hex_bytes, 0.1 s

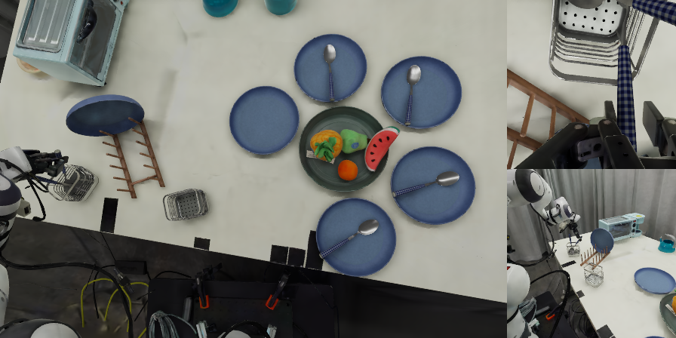R -702 796 145, 6 94 33, -91 -9 40, 30. Camera 926, -15 98 12, 99 15 0

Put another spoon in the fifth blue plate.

800800800800800800ACB
